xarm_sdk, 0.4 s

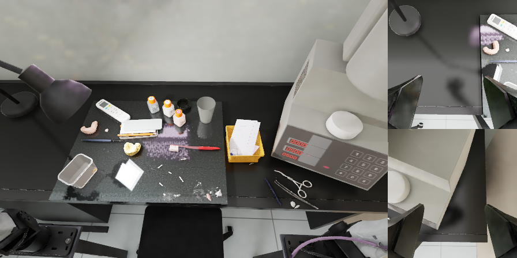R 272 -674 320, 84 1 -55, 0 -100 -1, 87. L 271 566 323, 84 0 -54, 0 -100 -1, 87. Camera -51 -62 663, 58 4 -81, 4 -100 -2
right.set_servo_cartesian([272.3, -674.2, 319.8, -179.4, -56.9, -0.3])
right.set_gripper_position(850)
left.set_servo_cartesian([271.4, 565.7, 322.9, -178.7, -57.4, -1.3])
left.set_gripper_position(850)

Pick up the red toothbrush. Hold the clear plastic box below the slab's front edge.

right.set_servo_cartesian([253.2, -649.0, 331.2, -182.5, -57.9, 1.4])
right.set_gripper_position(403)
left.set_servo_cartesian([269.8, 559.5, 316.7, -178.0, -56.9, -2.4])
left.set_gripper_position(446)
